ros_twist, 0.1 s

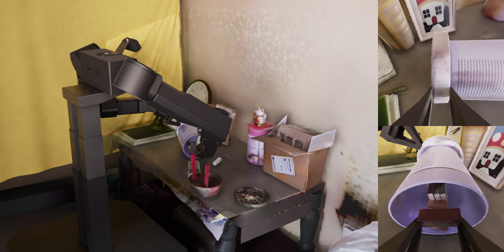R 477 77 71, 41 88 -26, 91 -42 0, 47. L 506 287 125, 70 -32 -64, -42 -91 0, 24. Camera -668 -1435 870, 55 76 -34, 81 -59 0

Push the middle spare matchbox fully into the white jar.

right_twist: {linear: {x: 0.045, y: 0.065, z: 0.010}, angular: {x: 0.11, y: -0.06, z: 0.02}}
right_gripper: {position: 0.044}
left_twist: {linear: {x: 0.000, y: 0.000, z: 0.000}, angular: {x: 0.00, y: 0.00, z: 0.00}}
left_gripper: {position: 0.000}
